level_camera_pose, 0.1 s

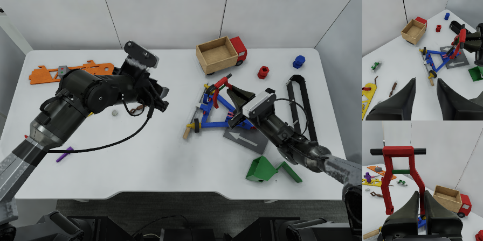R 131 625 361, -60 12 79, 78 -15 61, 7. L -62 531 318, 46 76 47, 76 -6 -65, 33. Camera 847, -2 92 40, 100 2 0
R533656340440512579578485561007 L484633329546576547576494435033

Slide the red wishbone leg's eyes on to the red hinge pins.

R532654341440509579578484561000 L492633329549576542571493430032
